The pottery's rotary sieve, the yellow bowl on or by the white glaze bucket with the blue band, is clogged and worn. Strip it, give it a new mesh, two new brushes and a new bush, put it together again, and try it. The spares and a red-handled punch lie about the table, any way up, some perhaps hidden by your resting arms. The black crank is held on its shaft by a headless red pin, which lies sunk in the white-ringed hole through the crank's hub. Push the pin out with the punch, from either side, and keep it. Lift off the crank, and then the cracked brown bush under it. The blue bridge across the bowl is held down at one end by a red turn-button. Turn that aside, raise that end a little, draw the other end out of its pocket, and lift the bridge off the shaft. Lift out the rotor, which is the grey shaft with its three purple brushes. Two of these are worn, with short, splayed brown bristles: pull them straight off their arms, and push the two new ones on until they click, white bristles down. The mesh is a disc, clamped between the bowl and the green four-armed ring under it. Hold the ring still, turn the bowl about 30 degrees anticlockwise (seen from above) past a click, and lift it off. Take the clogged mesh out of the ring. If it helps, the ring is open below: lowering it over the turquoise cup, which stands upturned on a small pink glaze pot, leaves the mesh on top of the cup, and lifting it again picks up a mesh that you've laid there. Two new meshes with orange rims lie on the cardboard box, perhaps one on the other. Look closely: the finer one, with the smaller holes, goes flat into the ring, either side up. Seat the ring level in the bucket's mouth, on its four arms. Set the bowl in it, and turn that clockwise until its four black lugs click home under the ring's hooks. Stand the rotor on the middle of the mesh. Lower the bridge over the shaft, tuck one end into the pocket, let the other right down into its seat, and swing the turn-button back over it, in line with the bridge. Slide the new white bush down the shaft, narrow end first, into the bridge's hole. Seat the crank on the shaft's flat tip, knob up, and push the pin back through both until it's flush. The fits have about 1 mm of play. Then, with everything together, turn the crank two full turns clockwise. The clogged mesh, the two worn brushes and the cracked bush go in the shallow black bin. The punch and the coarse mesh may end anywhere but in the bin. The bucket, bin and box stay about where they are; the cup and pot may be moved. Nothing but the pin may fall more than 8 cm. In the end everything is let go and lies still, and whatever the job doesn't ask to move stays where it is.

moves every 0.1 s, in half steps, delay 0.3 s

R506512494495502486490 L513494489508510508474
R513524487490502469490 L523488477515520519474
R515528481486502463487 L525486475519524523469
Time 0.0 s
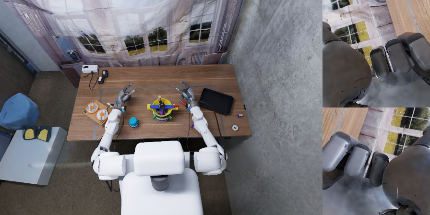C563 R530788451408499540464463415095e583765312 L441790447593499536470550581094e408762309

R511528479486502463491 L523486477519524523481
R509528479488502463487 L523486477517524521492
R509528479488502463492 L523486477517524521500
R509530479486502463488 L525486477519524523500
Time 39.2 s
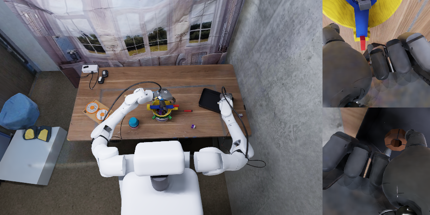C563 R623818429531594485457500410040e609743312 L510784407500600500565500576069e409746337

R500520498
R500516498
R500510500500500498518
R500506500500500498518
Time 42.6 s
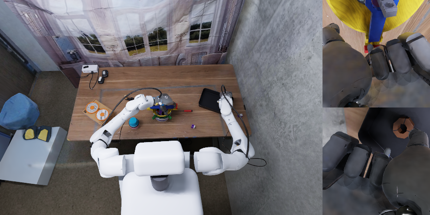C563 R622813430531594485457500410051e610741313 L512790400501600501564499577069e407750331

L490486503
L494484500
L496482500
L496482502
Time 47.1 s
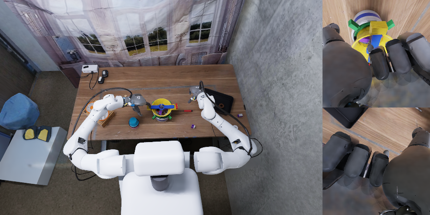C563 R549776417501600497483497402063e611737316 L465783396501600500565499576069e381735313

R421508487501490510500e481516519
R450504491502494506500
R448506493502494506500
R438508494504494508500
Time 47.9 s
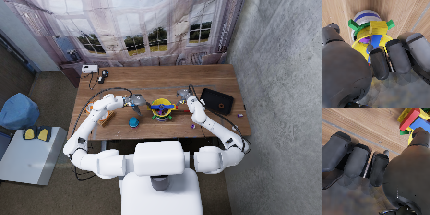C563 R526779414491600499492498400063e604745320 L465783396501600500564499576069e381735313

R429518488502492508500
R452514491500494506500
R462510496502496504500
R464508498502496504500
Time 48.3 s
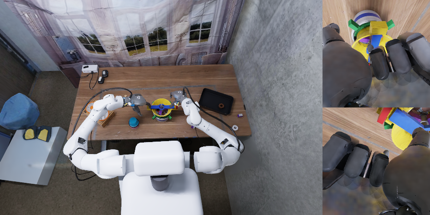C563 R515781412486599500496499400063e599750321 L465783396501600500564499576069e381735313

R462510494502496504500
R470508498502496504500
R476506499
R482508499
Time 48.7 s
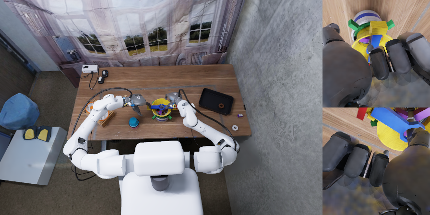C563 R507783410483598500499500400063e596753322 L465783396501600500564499576069e381735313

R482506499500498502500
R484504499
R484502501
R484504499502498502500
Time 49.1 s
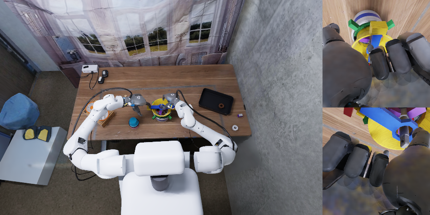C563 R503784409481598500501500400063e593755322 L465783396501600500564499576069e381735313

R490502501
R496502500
hold
hold
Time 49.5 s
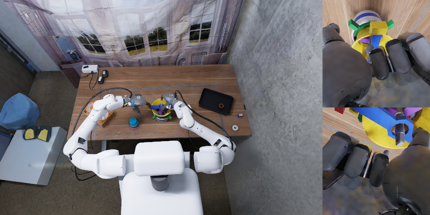C563 R500785409479598500502501400063e592755322 L465783396501600500564499576069e381735313

hold
R496516502
R494532502
R494540498
R494538496
R496532498
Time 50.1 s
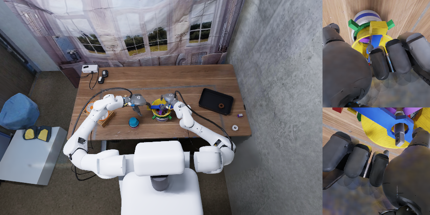C563 R499786410479598501502501400063e592756321 L465783396501600500564499576069e381735313

R496530498
R498518498500500500460
R498508498500500500460
R498502500500500500460
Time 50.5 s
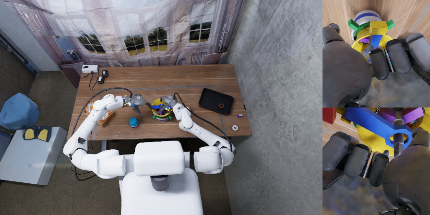C563 R499792410479598501502501400063e591757319 L465783396501600500564499576069e381735313

R498502500500500500460
R500502500500500500460
R502496500500502494490
R504492500499502488490
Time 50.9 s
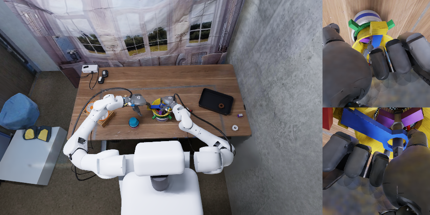C563 R498794410479598501502501400048e590758319 L465783396501600500564499576069e381735313

R506488502499500488490
R506484502501500488490
R508482504503500486490
R504480502501498484490
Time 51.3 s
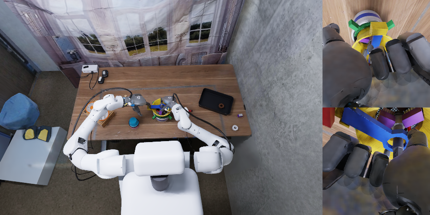C563 R499793409484599500501500400048e590757321 L465783396501600500564499576069e381735313

R502474502501498482490
R498468504501500478490
R494460504503500486490
R492454506
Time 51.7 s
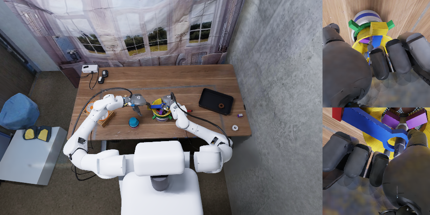C563 R501791409495600500501500400048e588755327 L465783396501600500564499576069e381735313

R494446504502500504490e510470533
R488436505501500510490e512466535
R492454508504498506490
R498478506
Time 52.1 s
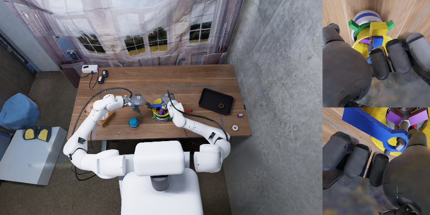C563 R501785409503600500501500400048e586752334 L465783396501600500564499576069e381735313

R502494502
R500494502
R500494502
R500494502
